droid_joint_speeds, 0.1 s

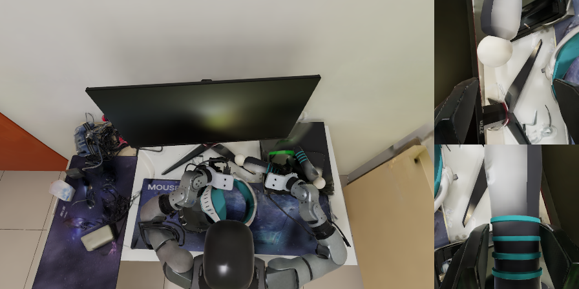R joints -42 -68 7 -22 14 29 52, 345 -140 215, 63 53 -57, 75 -21 63, 39. L joints -79 53 -33 -27 -7 52 -62, 326 19 239, 47 -62 -63, -77 6 -63, 67. Camera 30 36 1047, 44 3 -90, 6 -100 0

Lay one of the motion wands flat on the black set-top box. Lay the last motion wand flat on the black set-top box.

[0.03, 0.00, -0.06, 0.18, 0.27, 0.63, 0.04, 1.00, -0.42, -0.43, -0.49, 0.79, 0.10, 0.18, -0.20, 0.17]
